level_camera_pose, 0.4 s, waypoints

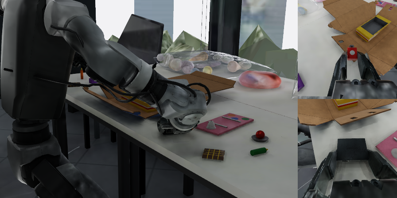R 59 314 860, -15 58 80, 98 1 18, 56. L -156 247 1209, 83 55 -9, -13 3 -99, 20. Camera 326, 0 27 96, 100 0 0
R515579465485558580598501518056 L461562552583555491487503401020

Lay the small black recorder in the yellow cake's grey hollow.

R517566467479557580597501525045 L470562546577557471464502407008
